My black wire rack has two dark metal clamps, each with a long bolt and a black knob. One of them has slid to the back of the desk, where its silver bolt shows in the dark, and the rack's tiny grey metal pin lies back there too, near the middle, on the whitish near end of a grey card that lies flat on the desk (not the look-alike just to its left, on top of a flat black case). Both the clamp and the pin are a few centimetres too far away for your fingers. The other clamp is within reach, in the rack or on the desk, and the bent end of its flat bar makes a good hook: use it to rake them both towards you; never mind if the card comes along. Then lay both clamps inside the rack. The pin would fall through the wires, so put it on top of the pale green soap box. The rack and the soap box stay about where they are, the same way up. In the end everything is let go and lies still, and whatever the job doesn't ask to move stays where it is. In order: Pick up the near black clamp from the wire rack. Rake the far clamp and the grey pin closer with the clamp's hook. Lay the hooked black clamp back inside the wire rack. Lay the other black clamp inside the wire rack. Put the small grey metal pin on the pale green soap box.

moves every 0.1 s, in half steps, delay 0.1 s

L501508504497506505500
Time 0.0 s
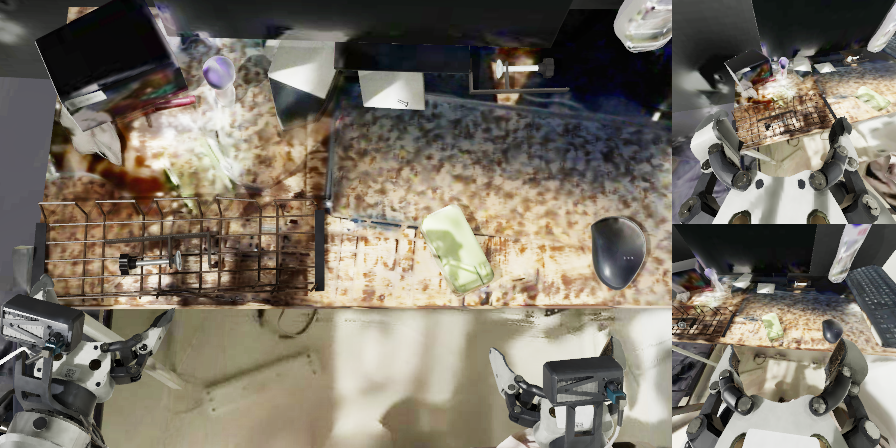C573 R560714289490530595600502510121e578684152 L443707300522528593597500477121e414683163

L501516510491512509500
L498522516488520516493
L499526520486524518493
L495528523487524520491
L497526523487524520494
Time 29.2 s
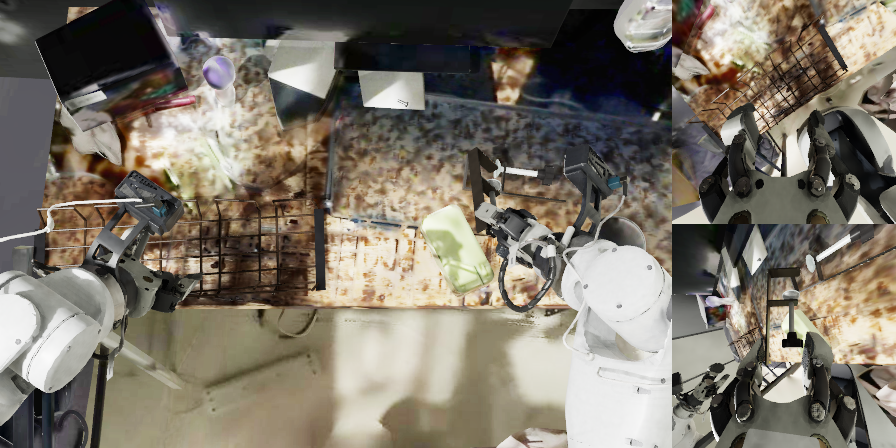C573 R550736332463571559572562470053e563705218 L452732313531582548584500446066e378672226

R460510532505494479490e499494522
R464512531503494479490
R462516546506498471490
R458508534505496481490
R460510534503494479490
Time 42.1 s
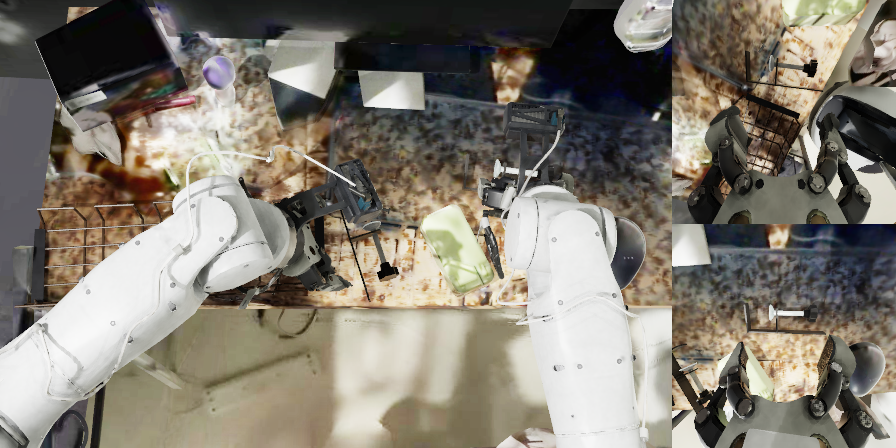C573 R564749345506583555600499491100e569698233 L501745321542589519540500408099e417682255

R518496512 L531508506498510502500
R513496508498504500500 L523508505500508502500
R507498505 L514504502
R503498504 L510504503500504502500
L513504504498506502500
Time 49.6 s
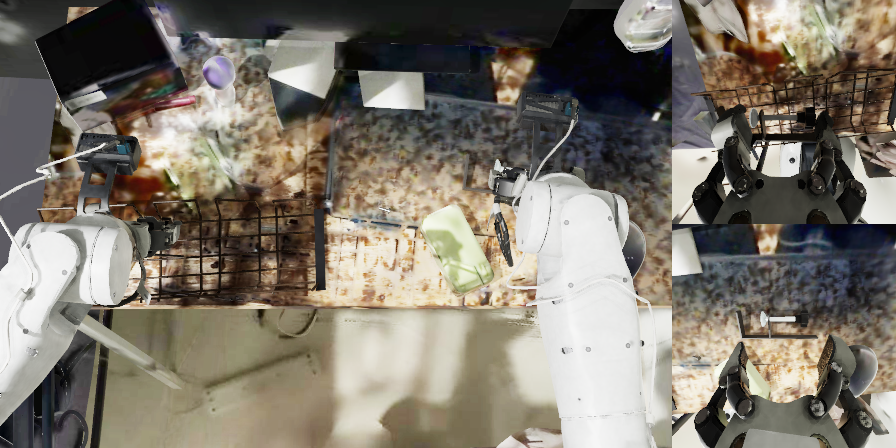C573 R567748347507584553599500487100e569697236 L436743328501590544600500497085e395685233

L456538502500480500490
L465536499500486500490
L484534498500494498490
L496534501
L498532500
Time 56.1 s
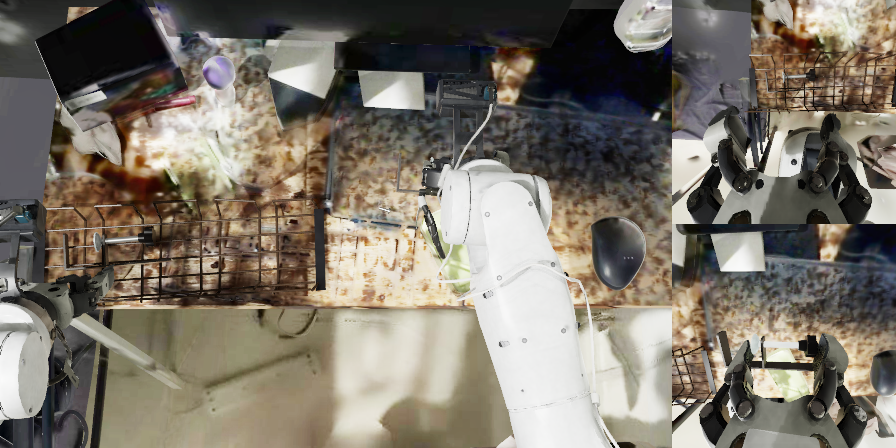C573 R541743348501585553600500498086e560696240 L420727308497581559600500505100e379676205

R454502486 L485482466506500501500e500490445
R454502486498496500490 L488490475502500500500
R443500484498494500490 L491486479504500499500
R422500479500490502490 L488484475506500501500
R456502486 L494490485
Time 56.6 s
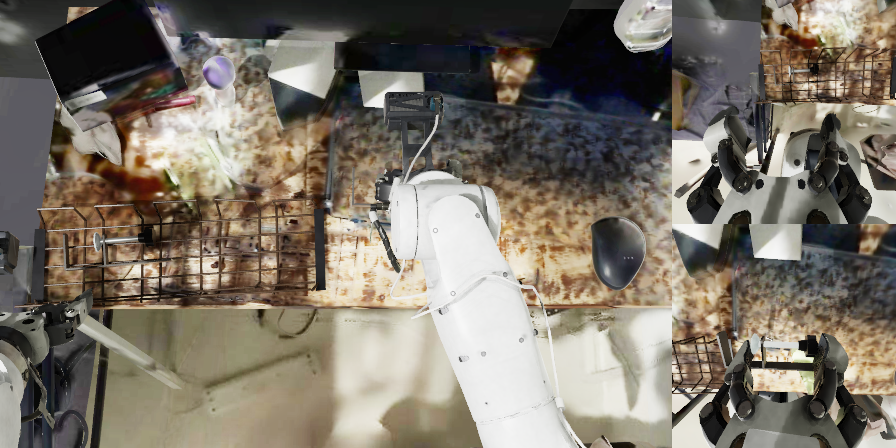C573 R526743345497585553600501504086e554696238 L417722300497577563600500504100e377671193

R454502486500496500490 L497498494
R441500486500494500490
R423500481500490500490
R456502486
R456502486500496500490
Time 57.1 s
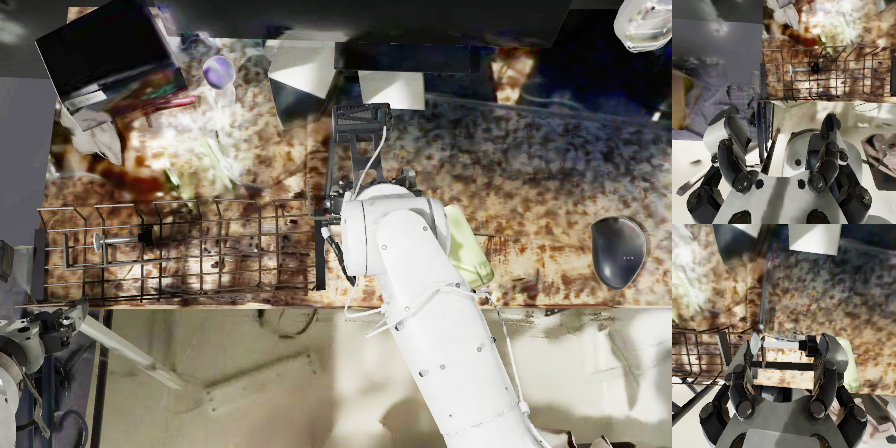C573 R510743341494585553599501510086e548696238 L416722299497577564600500504100e377670191

R443502484500494500490
R422500479498490502490
R454500488
R456500488500496500490 Le507508495
R441500486502494500490 Le507508495
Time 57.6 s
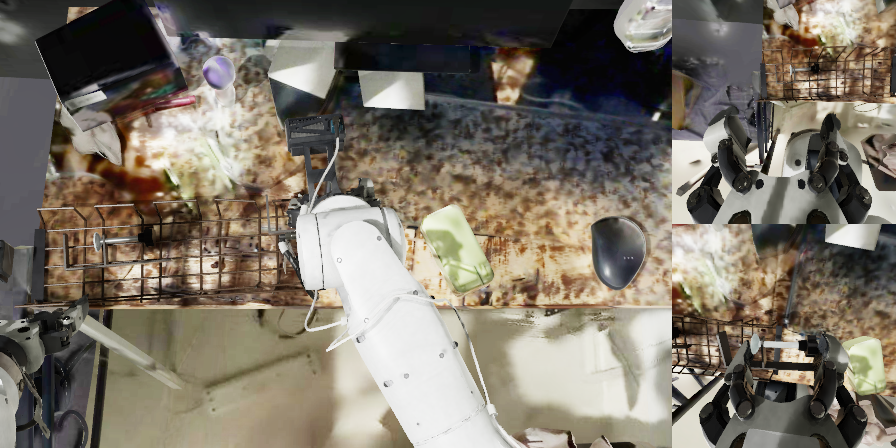C573 R499743337491585552599502515086e543696237 L416722299497577564600501504100e378670190

R423498481502492500490e477490509
R454500488e493492511
R456498492500494500490
R442498490500492500490
R427498482500490500490
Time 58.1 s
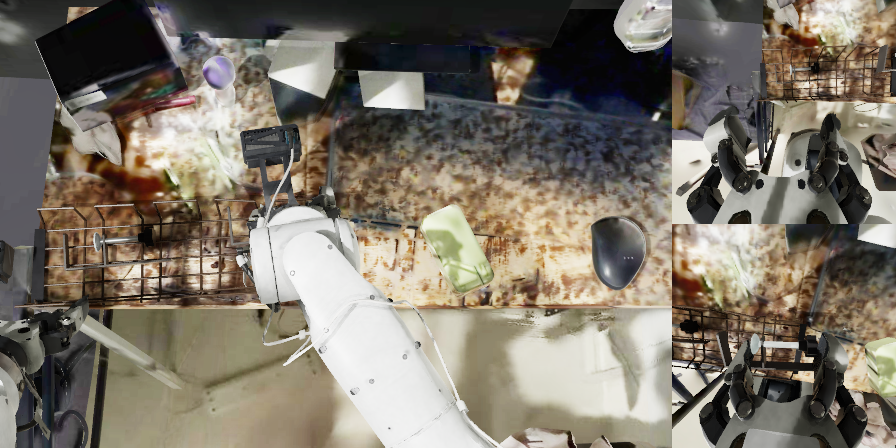C573 R483744333488585551598502520086e538694239 L416722299497577564600500504100e378671190

R439518486502494500490
R454536490502496500490
R472536490e495490509
R487532494e504494512
R501528506
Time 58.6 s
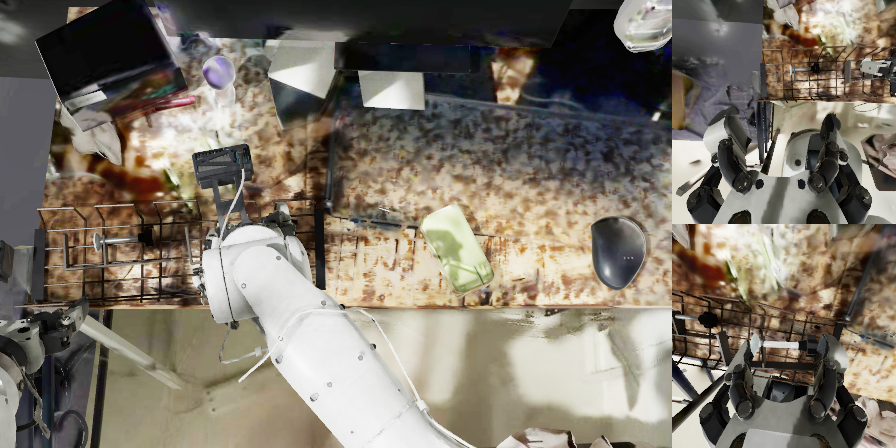C573 R472750330485585551597503524086e533691239 L416722299497577564600500504100e378671190

R502530502
R498522498
R498516498
R498516500e507496509
R498516498e508496511
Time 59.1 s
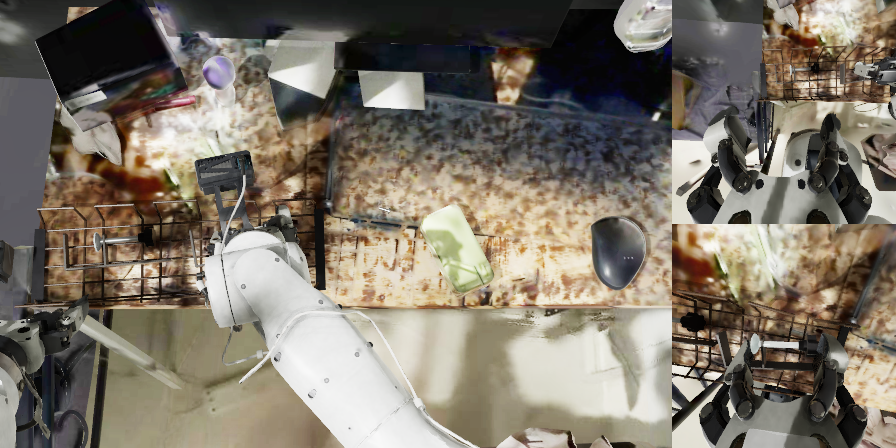C573 R472756330485585551597503524086e532690240 L416722299497577564600500504100e378671190

R505512503
R503512504
R500512502
R498504500
hold
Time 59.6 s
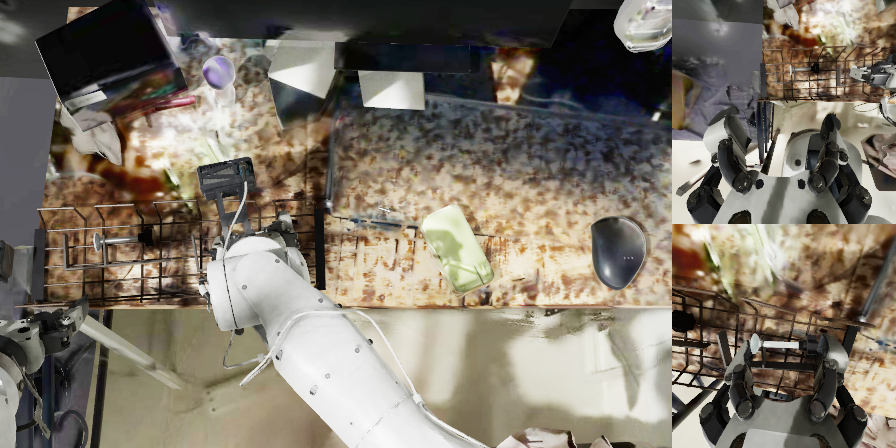C573 R473760331486585551597501524086e533690241 L416722299497577564600500504100e378671190

R498496502500500502515
R498498502500500502515
R500498502500500500512
hold
hold
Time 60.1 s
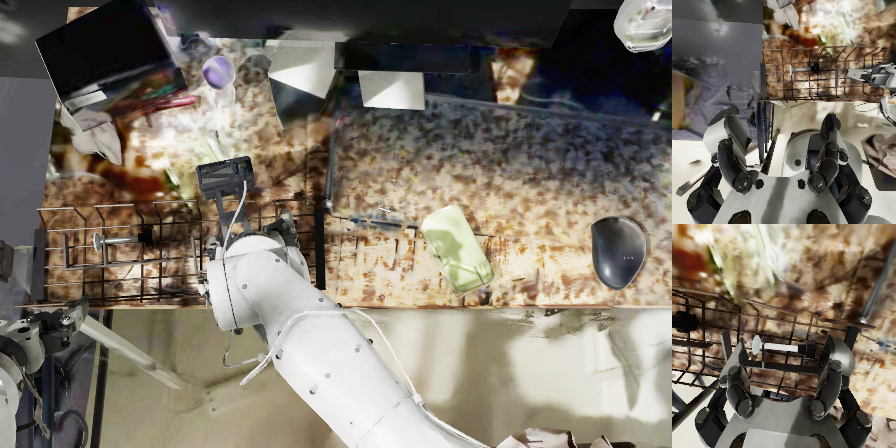C573 R472759331486585551597502524099e533690241 L416722299497577564600500504100e378671190

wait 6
R500476498
R499454496
R504424497500500502500
R512408496498502500500
R539436507496512501484
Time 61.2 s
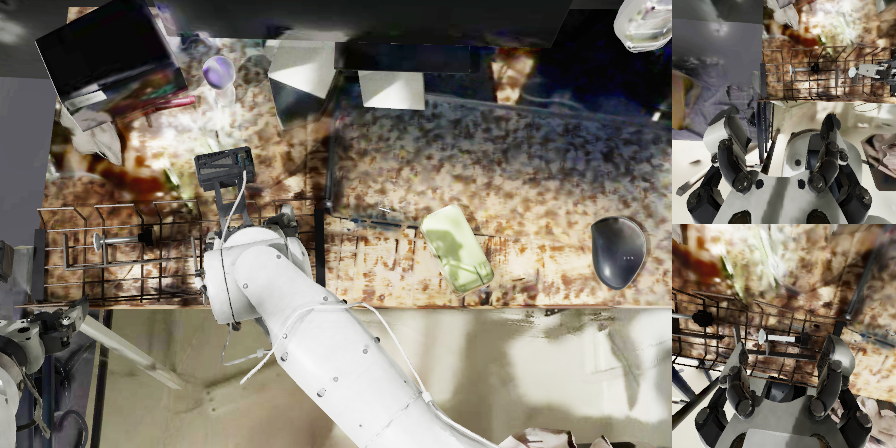C573 R474748330486586549597502523099e536691242 L416722299497577564600500504100e378671190

R560474512492520501484
R568498511490520499489e533496518
R566502513490520499482e531494518
R568506513490520497484
R566510511488520500491
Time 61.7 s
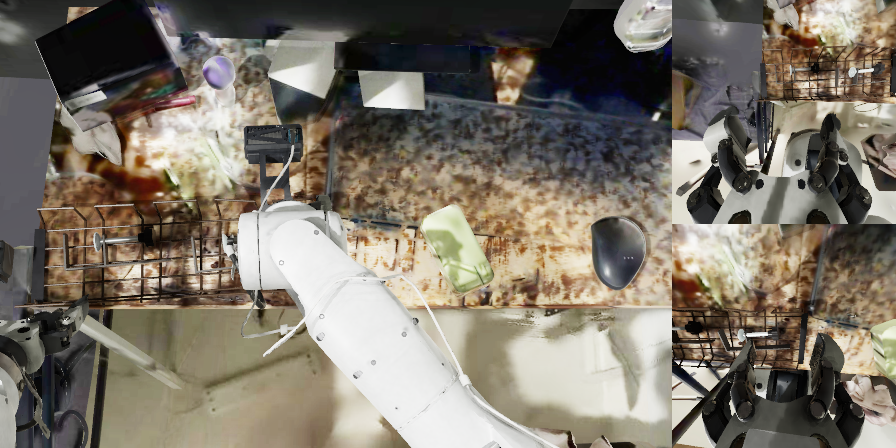C573 R490743332495590543600503505070e544690246 L416722299497577564600500504100e378671190

R566516513488522500485
R571520514488522500486
R568522513488522500491
R561522514490520499487
R548522511492516499489
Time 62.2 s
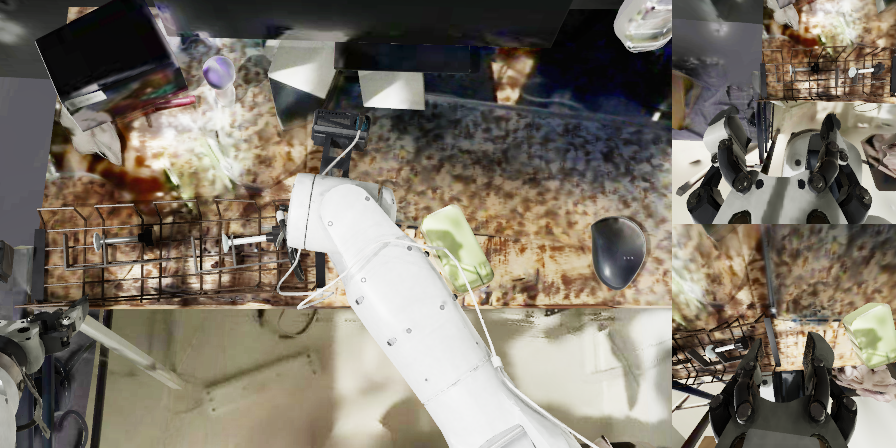C573 R505748335502594534599503487053e547688248 L416722299497577564600500504100e378671190

R542518510492512499493
R533514507494510499500
R527512508496508499500
R515508504
R512504502498504500495
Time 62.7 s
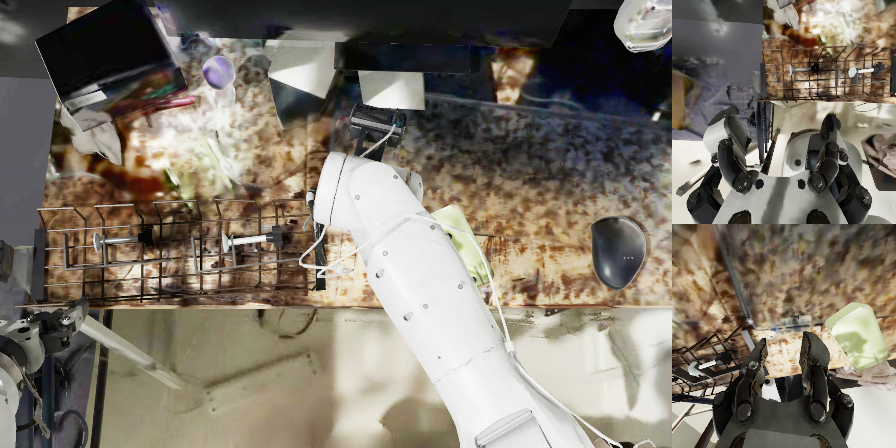C573 R514752337506596528597500478045e547686251 L416722299497577564600500504100e378671190

R513504504498504500495e492500497
R515506504498506500500e490500499
R508510499496506503500
R510512499
R512508502498504500500
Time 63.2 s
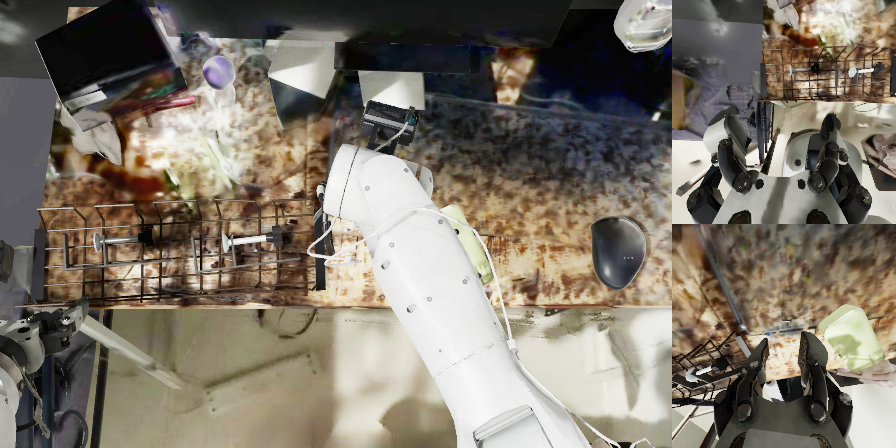C573 R517753337507596526597500474040e547686251 L416722299497577564600500504100e378671190

R508504503
hold
hold
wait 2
R499514504500504500500
R499526506500508500500
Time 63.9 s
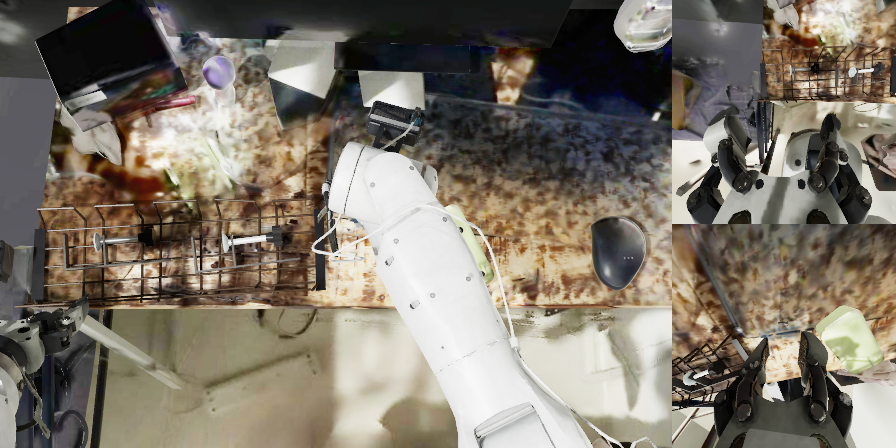C573 R518754338507596526596500472040e546685251 L416722299497577564600500504100e378671190

R498518502
R500516502498502500495
R501518506500502500495
R501518504
R498514502500502500500
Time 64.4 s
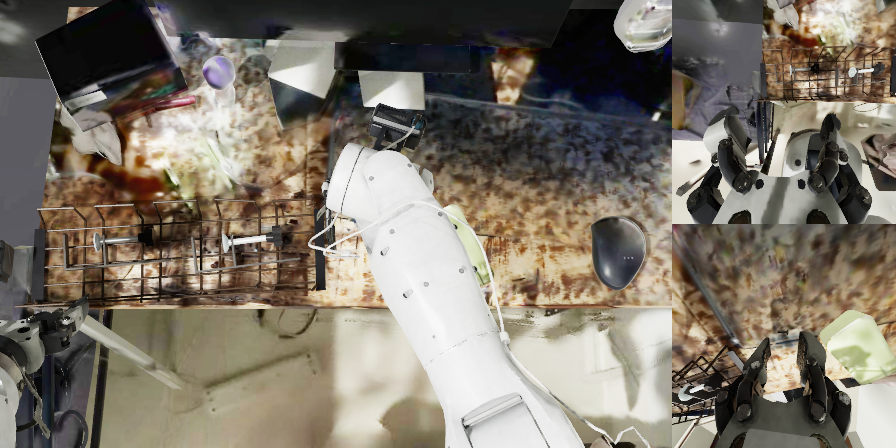C573 R519760339509596525595500468036e543682253 L416722299497577564600500504100e378671190

R498510502
R498510502
R501512504
R501512504
R500508502
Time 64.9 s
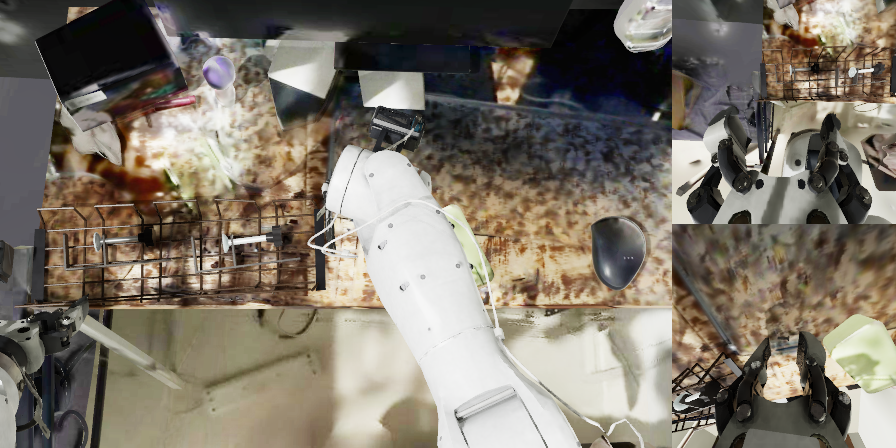C573 R519763340509596526595500468036e541681254 L416722299497577564600500504100e378671190

R500506498
R499506496
R501506494498500500464
R501506494498500500464
R499506494498500500477
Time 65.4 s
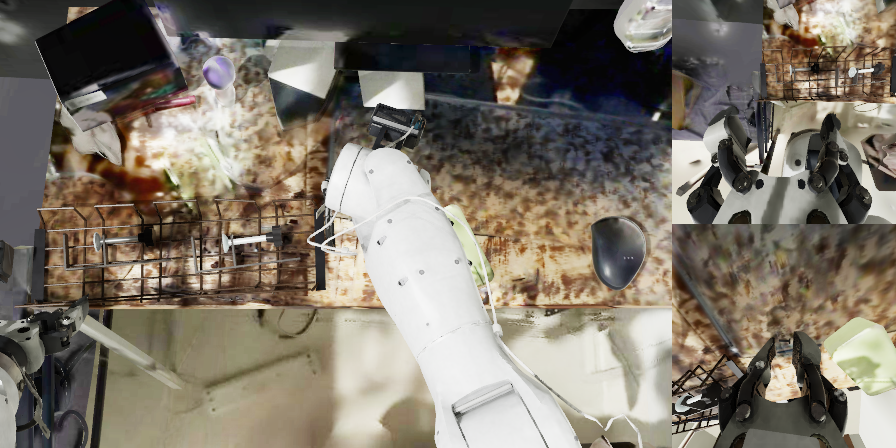C573 R519763341509596526595500468013e540679255 L416722299497577564600500504100e378671190

R499506496498500500487
R501506496498500500487
R501506494498500500487
R501506494
R501506494
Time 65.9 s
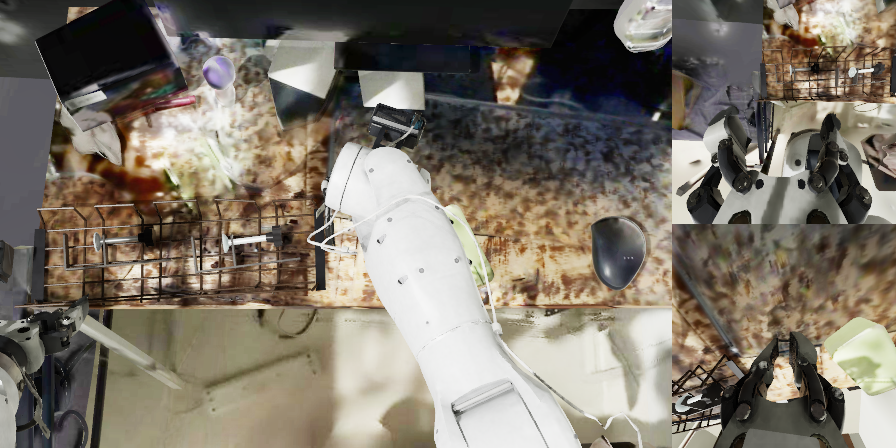C573 R518763341509596526595500468013e540679255 L416722299497577564600500504100e378671190

R501506494
R501506494
R501504496
R501504496
R501504496
R501504496
R501504496
R501504496
R501504496
R499504496
R499504496
R500504498
R500504498
R501504496
R501504496
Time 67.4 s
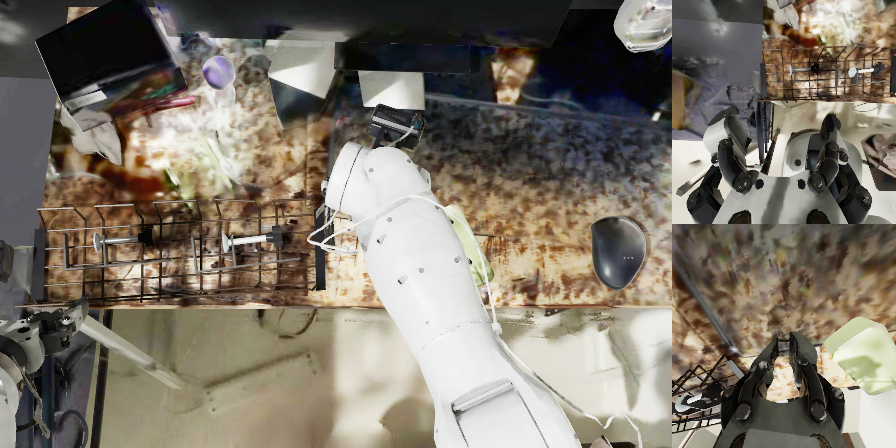C573 R518763341509596525595500468013e540679255 L416722299497577564600500504100e378671190

R500504498
R500504498
R499504496
R501504496
R501504496
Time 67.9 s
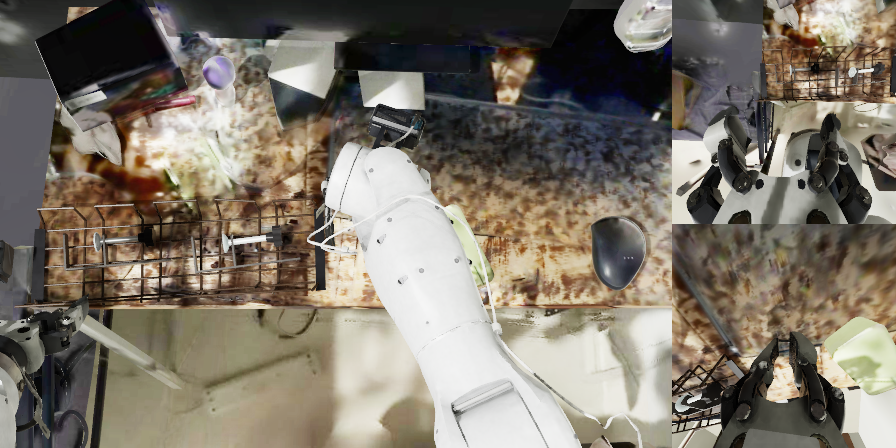C573 R518763341509596525595500468013e540679255 L416722299497577564600500504100e378671190

R500504498
R500504498
R499504496
R501504496
R502504498
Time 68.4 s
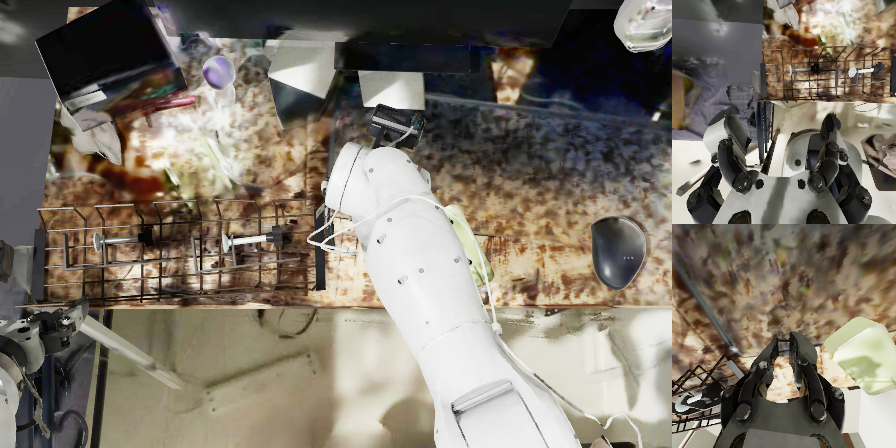C573 R518763341509596525595500468013e540679255 L416722299497577564600500504100e378671190

R500504498
R499504496
R501504496
R500504498
R500504498
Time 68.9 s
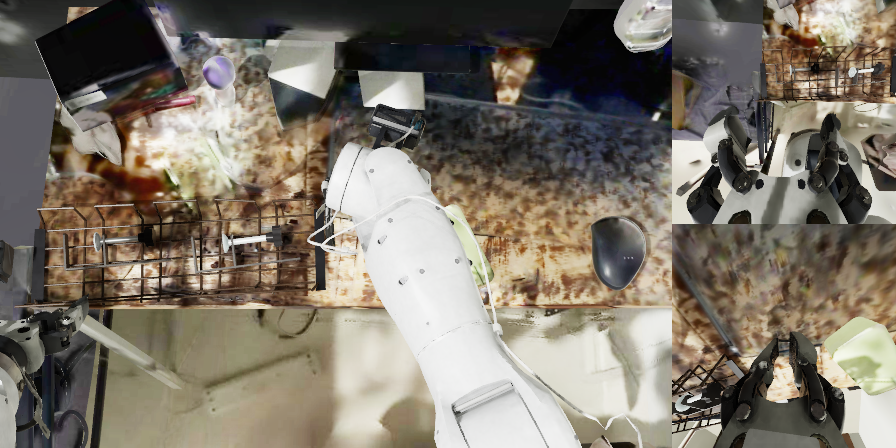C573 R518763341509596525595500468013e540679255 L416722299497577564600500504100e378671190

R501504496
R501504496
R499504496
R500504498
R500504498
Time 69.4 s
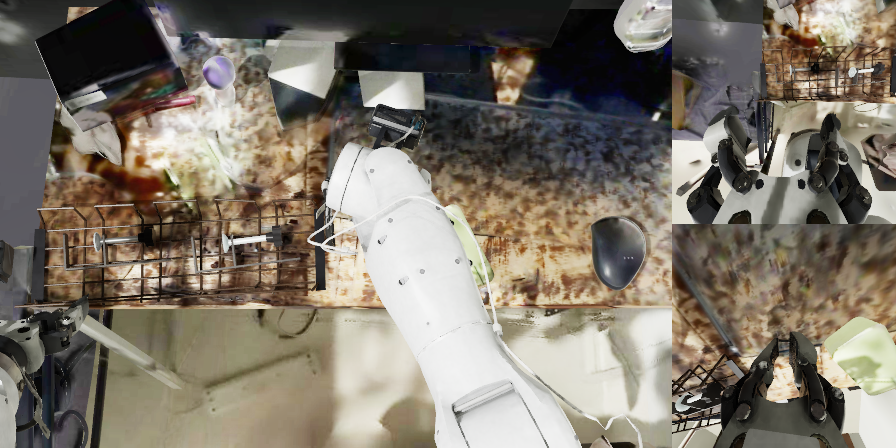C573 R518763341509596525595500468013e540679255 L416722299497577564600500504100e378671190

R501504496
R501504496
R500504498
R500504498
R501504496
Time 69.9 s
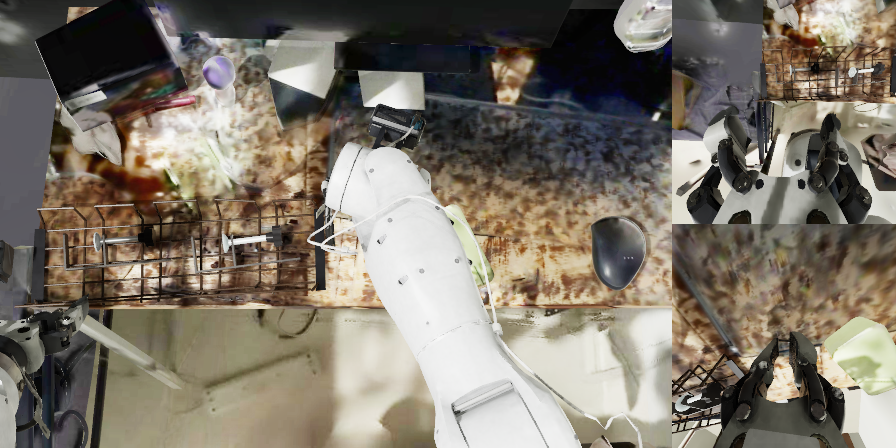C573 R518763341509596525595500468013e540679255 L416722299497577564600500504100e378671190

R501504496
R500504498
R500504498
R501504496
R501504496
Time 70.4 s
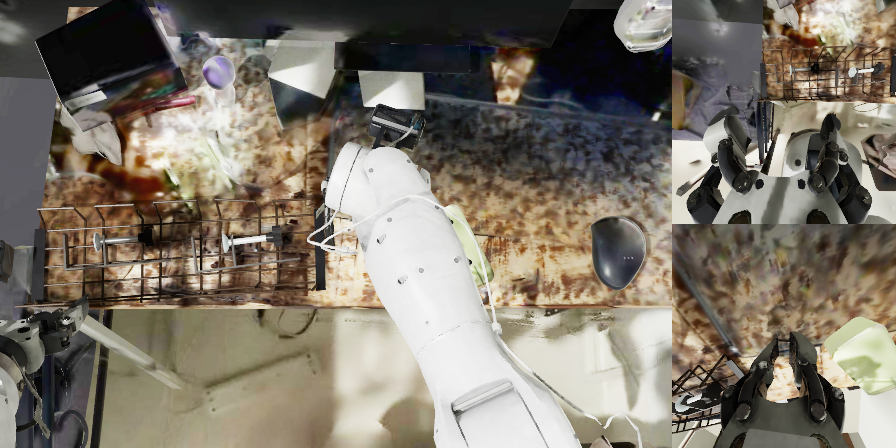C573 R518763341509596525595500468014e540679255 L416722299497577564600500504100e378671190

R500504498
R500504498
R501504496
R501504496
R500504498
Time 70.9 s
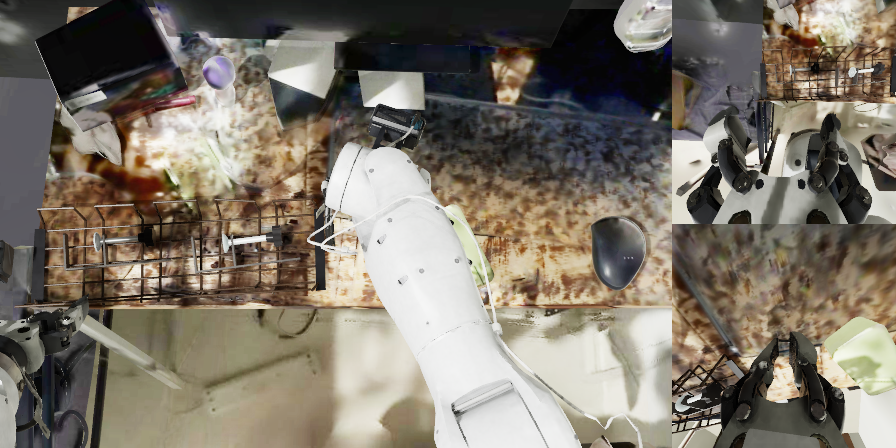C573 R518763341508596525595500468014e540679255 L416722299497577564600500504100e378671190

R500504498
R501504496
R501504496
R500504498
R500504498
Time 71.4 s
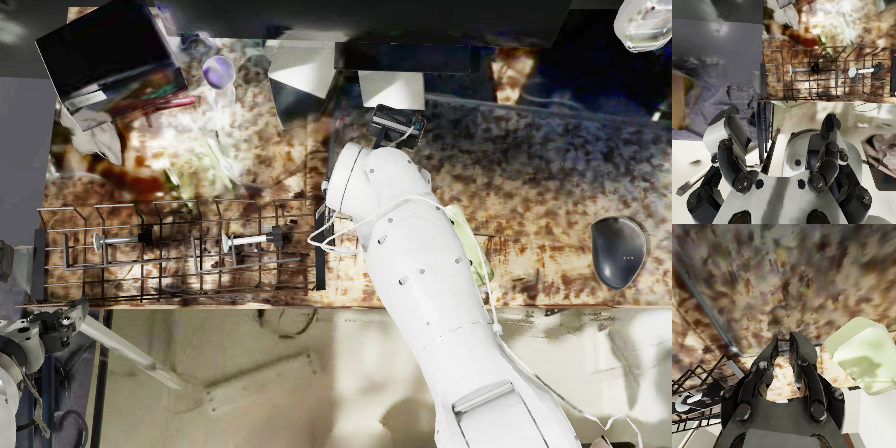C573 R518763341509596525595500468014e540679255 L416722299497577564600500504100e378671190

R501504496
R501504496
R500504498
R500504498
R501504496
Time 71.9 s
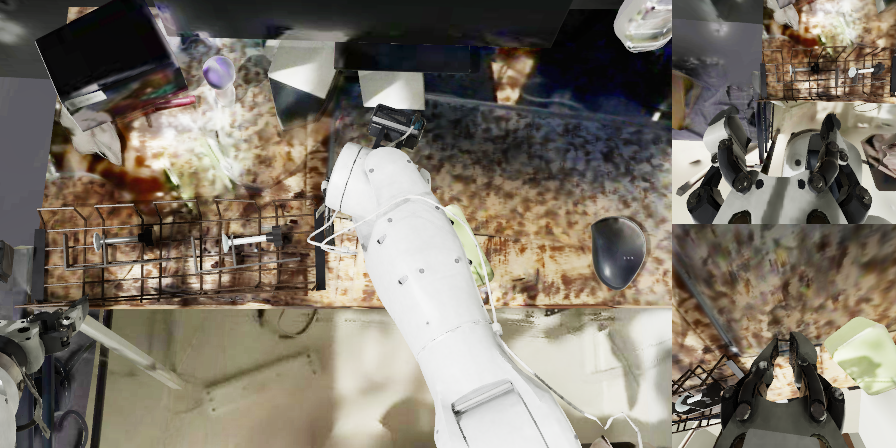C573 R518763341509596525595500468014e540679255 L416722299497577564600500504100e378671190

R501504496
R499504496
R500504498
R500504498
R501504496
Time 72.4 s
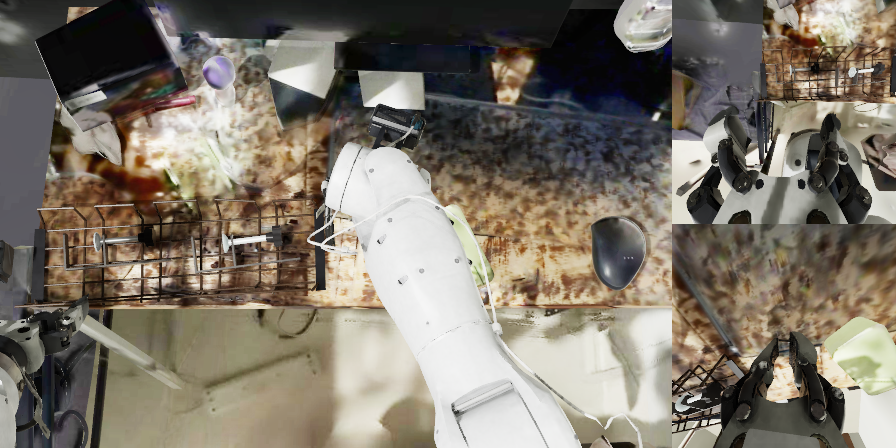C573 R518763341509596525595500468014e540679255 L416722299497577564600500504100e378671190

R501504496
R500504498
R500504498
R501504496
R501504496
